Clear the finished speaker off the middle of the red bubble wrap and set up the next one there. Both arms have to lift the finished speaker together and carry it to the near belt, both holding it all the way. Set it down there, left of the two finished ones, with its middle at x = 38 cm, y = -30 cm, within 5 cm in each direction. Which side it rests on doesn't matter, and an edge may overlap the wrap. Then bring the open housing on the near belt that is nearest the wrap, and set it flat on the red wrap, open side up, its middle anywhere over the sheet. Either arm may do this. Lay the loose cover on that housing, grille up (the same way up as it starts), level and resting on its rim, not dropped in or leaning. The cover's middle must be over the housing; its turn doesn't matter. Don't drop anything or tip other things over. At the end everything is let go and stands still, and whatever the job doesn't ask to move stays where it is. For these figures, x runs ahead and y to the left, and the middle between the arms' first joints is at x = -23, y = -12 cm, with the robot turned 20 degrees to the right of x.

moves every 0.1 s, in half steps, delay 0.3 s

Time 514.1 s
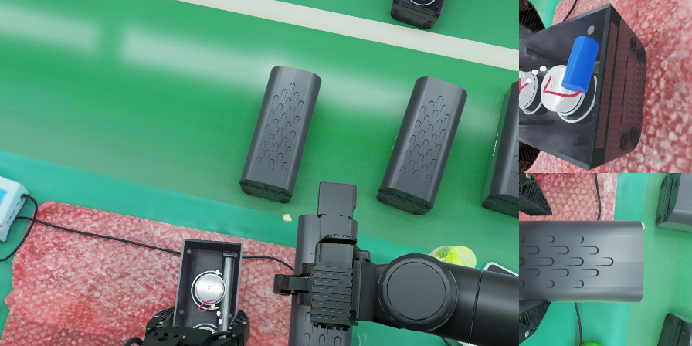C571 R522724280501599511600500490091e593628243 L480732272521585548402520508096e382663229

L504520497
L504516499
L504506499
Re499490504 L504504499
Re499488504 L504508501
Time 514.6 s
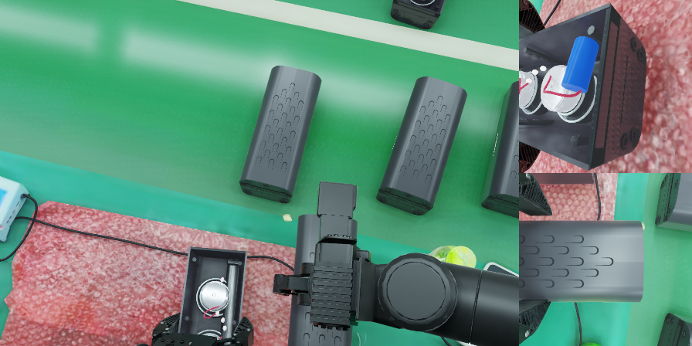C571 R522724280501599511600500490091e593628243 L481738271522585548402520508096e384666226

L502512500
L502510500
L502506502
hold
hold
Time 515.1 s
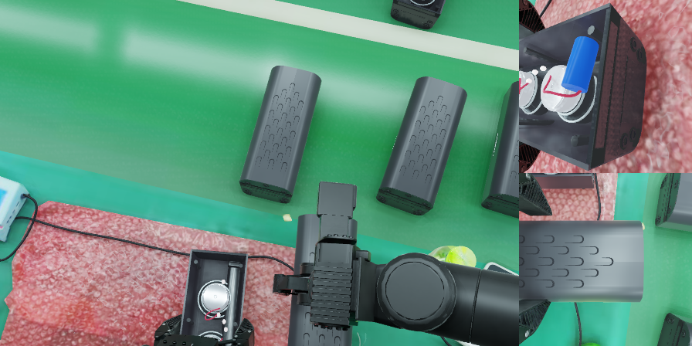C571 R522724280501599511600500491091e593626243 L481741271522585548402520508096e385667226

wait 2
L502500500500500500514
L502500500500500500514
L502500500500500500512
L500500500502500500506
hold
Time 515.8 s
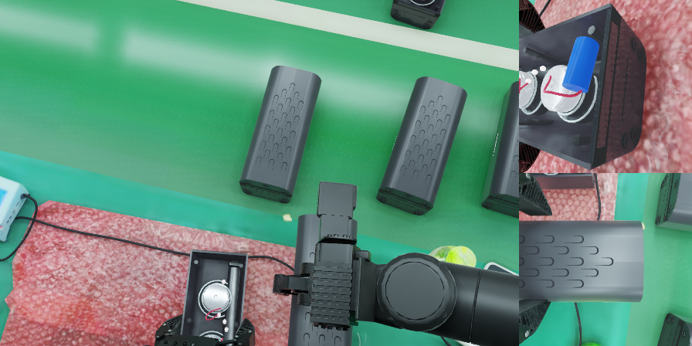C571 R522724280501599511600500490091e593626243 L481741271522585548402520508099e385667226

hold
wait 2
L496482491
L490464482
L486448472
L482440469
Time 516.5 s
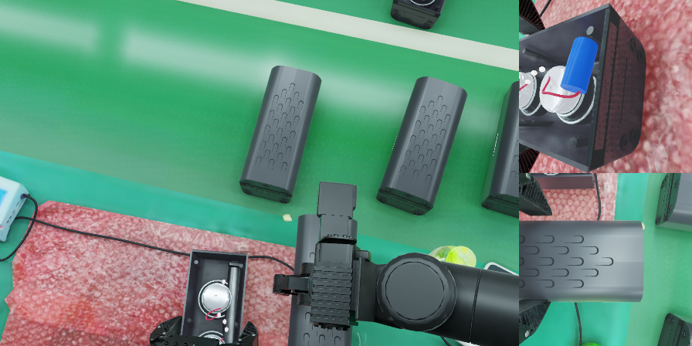C571 R522724280501599511600500490091e593626243 L481741271522584549402520509109e384667225

L485446475
L471454498
L453456520
L449458531
R485502495 L451468538
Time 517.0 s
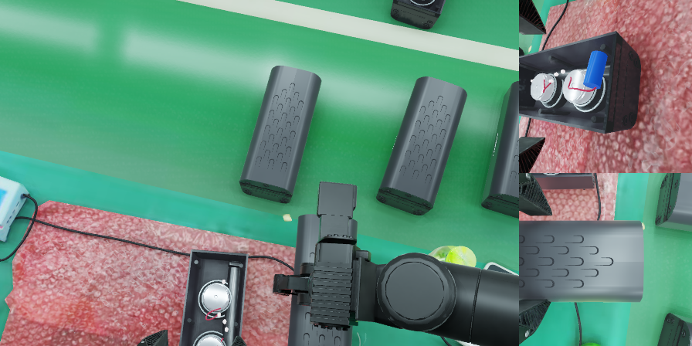C571 R522724280501599511600500490091e593626243 L477729264522585548402520509109e378660224

R470502492 L450476545
R463502487 L445478552
R455502487498498500490 L445476552
R446502486 L443478550
R444502487 L445480550
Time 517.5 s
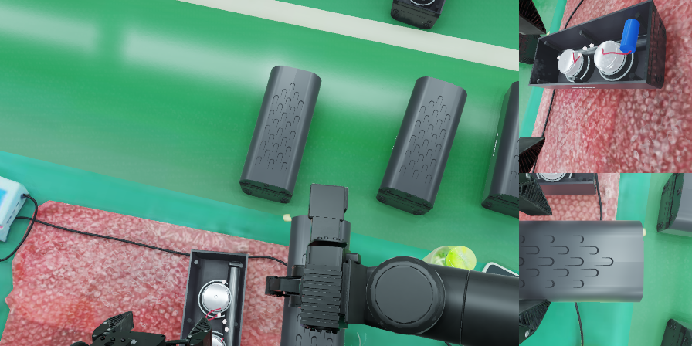C571 R519724279501599511600500490091e590627245 L465722272522585548403521508109e369644225

R444502485 L445480550
R440502484 L443478552
R440502484 L443478552
R438504486 L443478552
R436504484500498500490e445506521 L441480551
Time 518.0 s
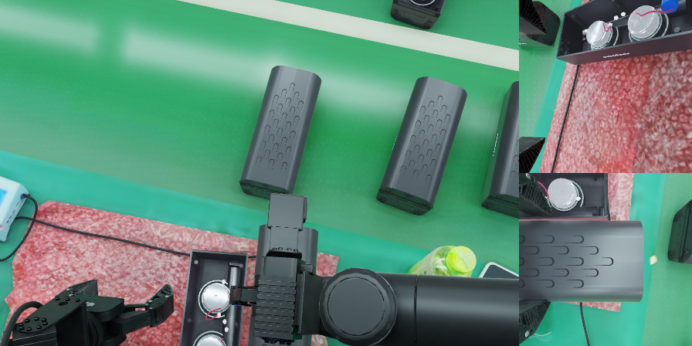C571 R504724275501599511600500491091e580631250 L450717284523585548403521509109e364627224

R440502484e449502518 L446480547
R446508486 L453482542
R451514491 L464484534
R456518486 L469488529
R476512491 L483492518
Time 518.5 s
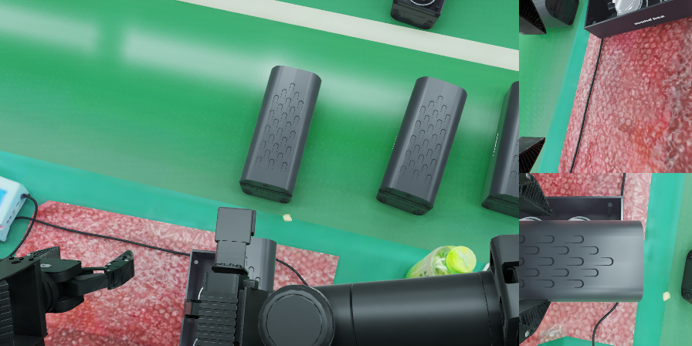C571 R490725272501599511600500492091e569633255 L438713293522585548403521509109e362617222

R487516495 L492496510
R489522498
R487522495
R489518494
R491514498
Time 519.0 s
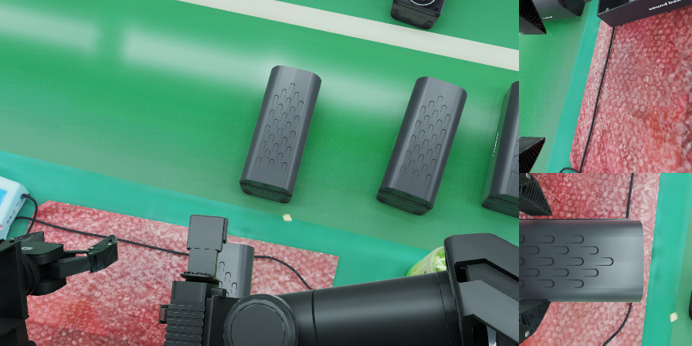C571 R482728270501599511600500492091e561636256 L433712298522584549402521508109e362614221

R493516497
R496516499
R495516497
R496514499
R498508498
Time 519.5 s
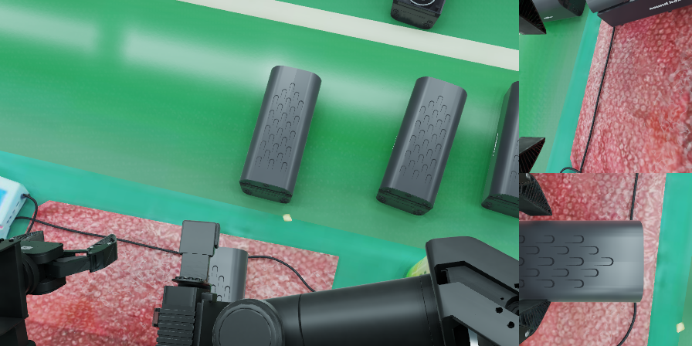C571 R480732269501599511600500492091e558638256 L433712298522584549402520509109e362614221

R500504500
hold
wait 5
R500504500500500500517
R500504500500500500517
R500504498500500500516
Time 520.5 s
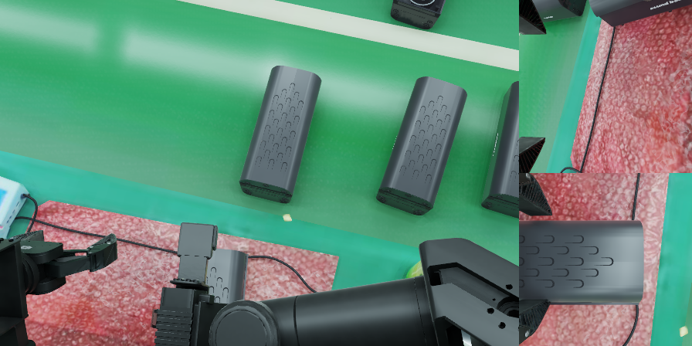C571 R479733269501599511600500492091e557639256 L433712298522584549402520509109e362614221

R502502498500500500509
hold
hold
hold
hold
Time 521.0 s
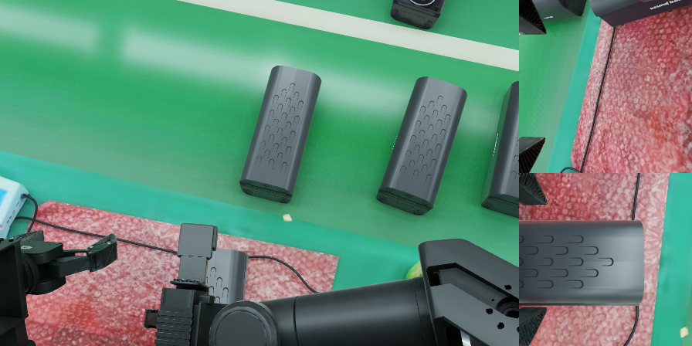C571 R479734269501599511600500492108e557639256 L433712298522584549402520509109e362614221

R502476500
R502452500
R512418510
R525400513
R542418518
R548448517
R549468513
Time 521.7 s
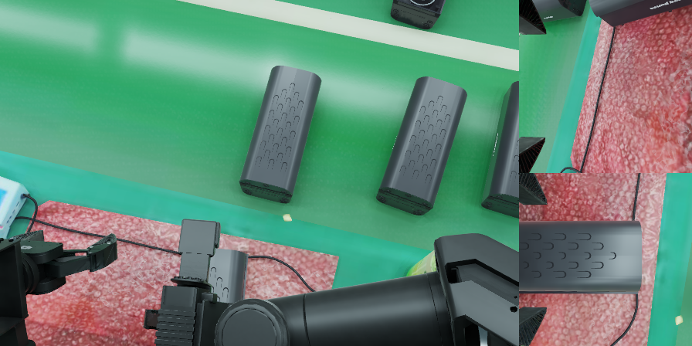C571 R482723268502600510600499492108e561635256 L433712298522584549402520509109e362614221

R539472511
R524480509e522468498
R520484508e516466499
R522484508
R520486506
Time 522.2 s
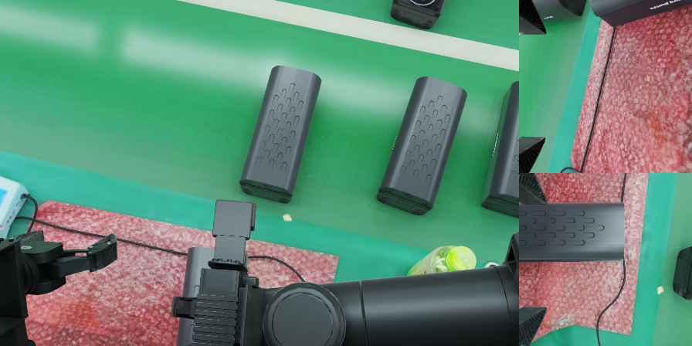C571 R492713271501599510600500492108e572628255 L433712298522584549402520509109e362614221

R515490505
R513490504
R513490504
R511490504
R509490504e510478498
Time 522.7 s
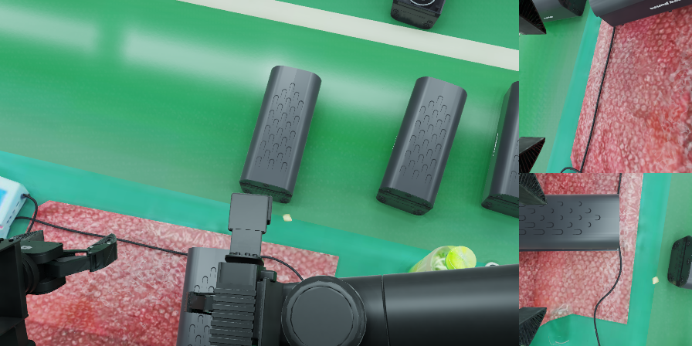C571 R497711272501599511600500492108e576623254 L433712298522584549402520509109e362614221

R505492503e504480499
R505494505
R500498502
R500498502
hold
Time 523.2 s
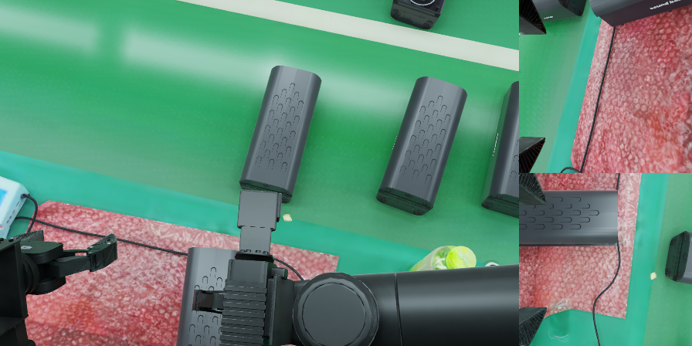C571 R499709272501599511600500492108e578620253 L433712298522584549402520509109e362614221

hold
hold
hold
hold
hold
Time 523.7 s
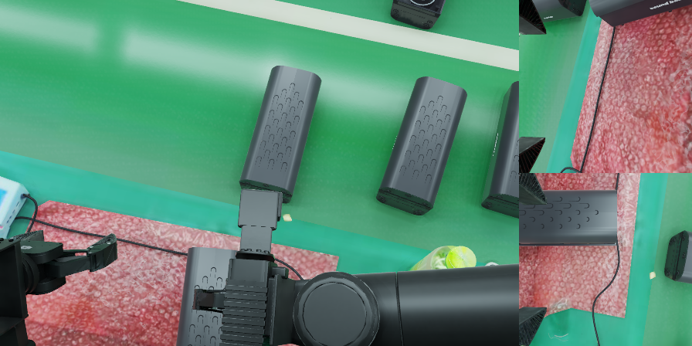C571 R499709273501599511600500492108e578620253 L433712298522584549402520509109e362614221

hold
hold
hold
hold
hold
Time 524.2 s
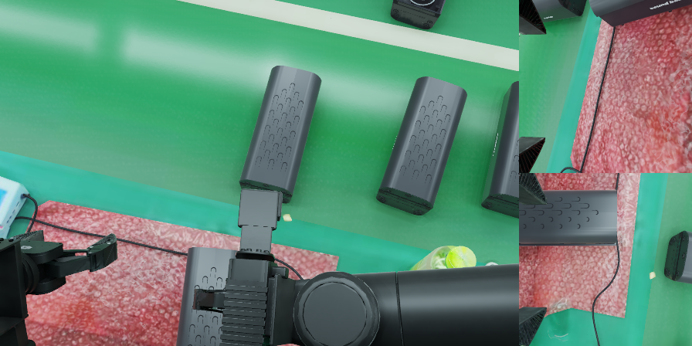C571 R499709273501599511600500492108e578620253 L433712298522584549402520509109e362614221

done
